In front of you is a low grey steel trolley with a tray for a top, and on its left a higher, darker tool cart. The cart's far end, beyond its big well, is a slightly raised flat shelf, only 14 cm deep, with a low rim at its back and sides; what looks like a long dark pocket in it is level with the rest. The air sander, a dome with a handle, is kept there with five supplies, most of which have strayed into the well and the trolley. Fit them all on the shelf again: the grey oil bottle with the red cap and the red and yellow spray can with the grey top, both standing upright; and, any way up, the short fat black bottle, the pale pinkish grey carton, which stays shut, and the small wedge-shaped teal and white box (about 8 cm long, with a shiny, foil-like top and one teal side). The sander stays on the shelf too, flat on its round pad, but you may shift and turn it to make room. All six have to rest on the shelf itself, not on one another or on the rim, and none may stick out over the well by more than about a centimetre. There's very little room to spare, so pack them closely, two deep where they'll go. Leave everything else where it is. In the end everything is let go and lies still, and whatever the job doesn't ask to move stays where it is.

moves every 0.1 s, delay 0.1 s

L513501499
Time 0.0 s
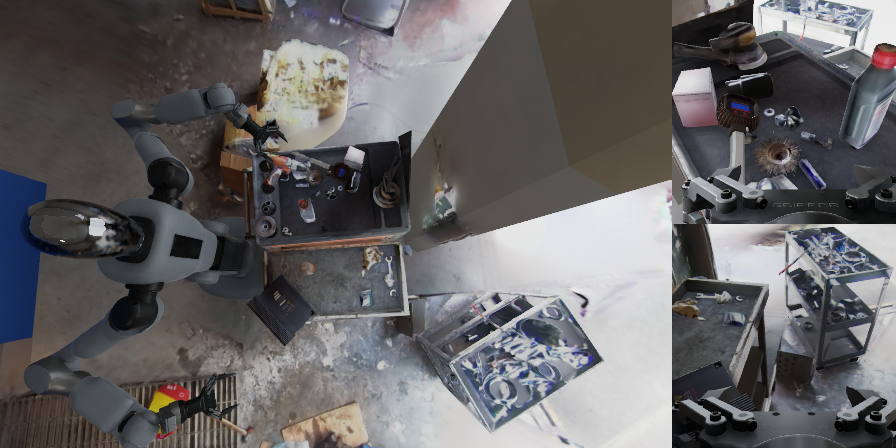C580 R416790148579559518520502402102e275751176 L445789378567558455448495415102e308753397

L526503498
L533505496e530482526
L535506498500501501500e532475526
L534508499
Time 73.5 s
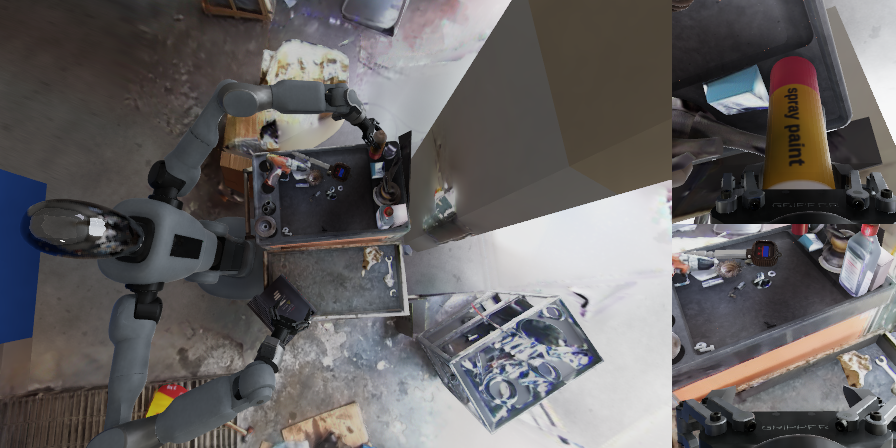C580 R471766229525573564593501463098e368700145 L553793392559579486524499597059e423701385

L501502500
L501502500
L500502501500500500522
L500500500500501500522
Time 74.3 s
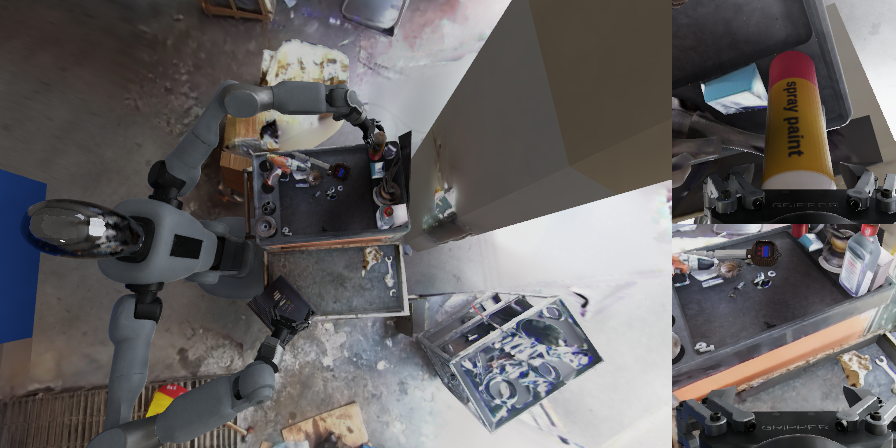C580 R471766229525573564593501463098e368700145 L553793391560579486525499597080e423701385

L498503500
L499501501
L489494504
L480486506
L469477510
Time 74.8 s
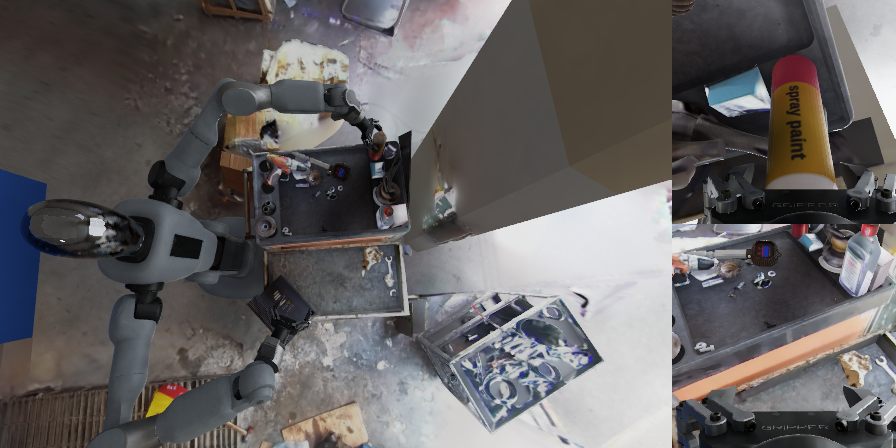C580 R471766229525573564593501463098e368700145 L550790393560579485525499597080e418699388

L461474509
L460473509
L462476507
L477487504
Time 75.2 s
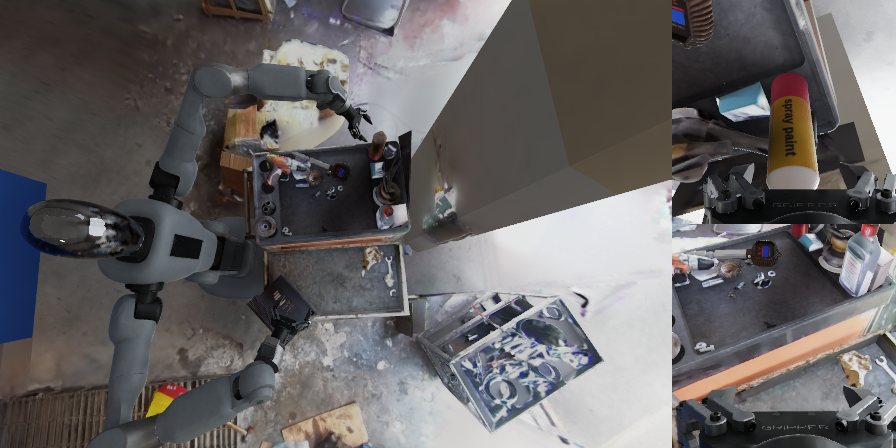C580 R471766229525573564593501463098e368700145 L536780397560579486525499597080e406692394

L492498500e495494499
L498503499e502496496
hold
hold
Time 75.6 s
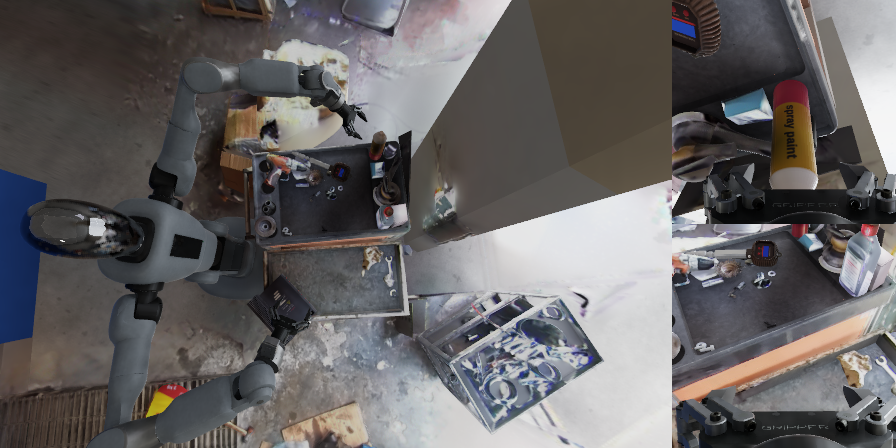C580 R471766229525573564593501463098e368700145 L533778397560579485525499597080e401689396

hold
hold
hold
hold
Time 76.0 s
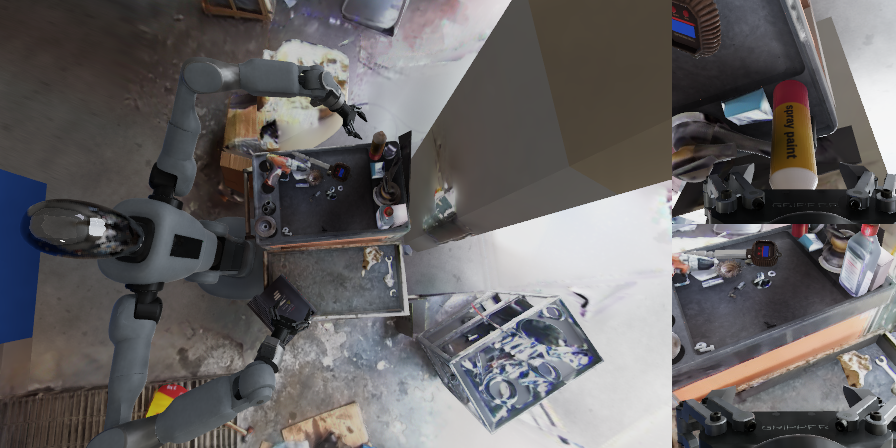C580 R471766229525573564593501463098e368700145 L533778397560579485525499597080e401689396

hold
hold
hold
hold
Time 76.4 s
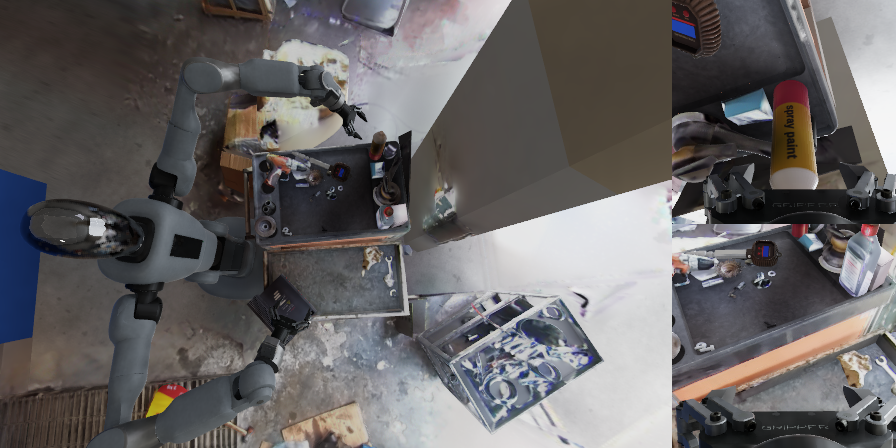C580 R471766229525573564593501463098e368700145 L533778397560579485525499597080e401689395

hold
hold
hold
hold
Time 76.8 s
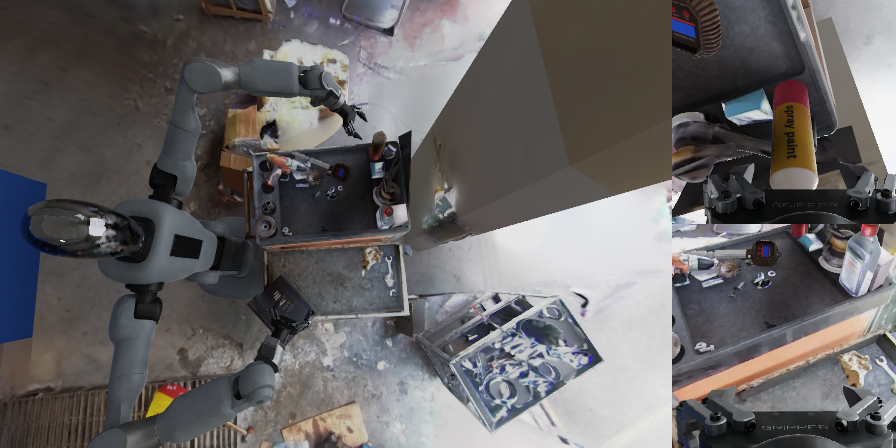C580 R471766229525573564593501463098e368700145 L533778397560579485525499597080e401689395

done
